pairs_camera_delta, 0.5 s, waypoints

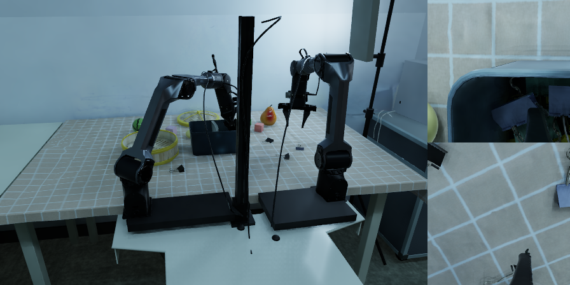R 327 -75 1271, 1 92 39, 96 10 -27, 51. L 76 -57 1309, 23 78 58, 11 58 -81, 42. Camera 565, 0 -91 -41

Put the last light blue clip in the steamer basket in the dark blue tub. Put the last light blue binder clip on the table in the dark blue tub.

R: position x=+26 y=+34 z=+18 rotation rx=+0.1 ry=-5.4 rz=-2.5 grip=+1 | L: position x=-23 y=-34 z=-27 rotation rx=-0.5 ry=-3.3 rz=-1.6 grip=-1
